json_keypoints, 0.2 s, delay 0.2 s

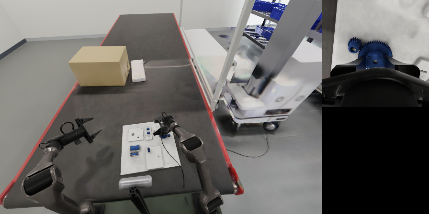R 464 -113 30, 17 9 -98, -41 91 1, 32. L 432 310 228, 73 -60 -34, -66 -47 -58, 85. Camera -122 -68 925, 69 -4 -72, -8 -100 -2
{"right": {"points": [443.7, -123.6, 148.2, 474.6, -137.1, 30.1, 453.1, -89.5, 30.6]}, "left": {"points": [345.0, 381.5, 268.2, 397.6, 284.8, 197.3, 466.9, 334.5, 258.5]}}

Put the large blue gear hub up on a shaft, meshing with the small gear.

{"right": {"points": [443.8, -124.4, 148.9, 477.5, -144.7, 30.7, 449.8, -83.5, 31.4]}, "left": {"points": [345.0, 381.5, 268.2, 397.3, 284.6, 197.0, 467.1, 334.7, 258.6]}}
